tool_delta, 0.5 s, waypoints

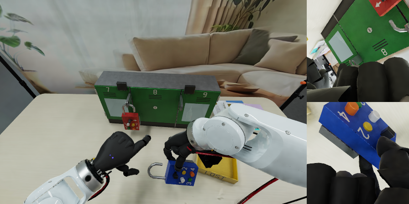R 67 466 170, -35 72 -59, 13 -59 -80, 21, tips -4 -137 189, -4 -166 188, -20 -127 109, -5 -129 101, 11 -124 92. L -68 431 218, 47 79 40, 31 -57 76, 94, tips -63 75 188, -55 183 194, -34 122 110, -15 126 105, -3 128 97. Camera 613, -1 70 71, 100 1 0

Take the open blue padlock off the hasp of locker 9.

R478539543471484497479t500500500 L503498490506483492496t501501500i501499500
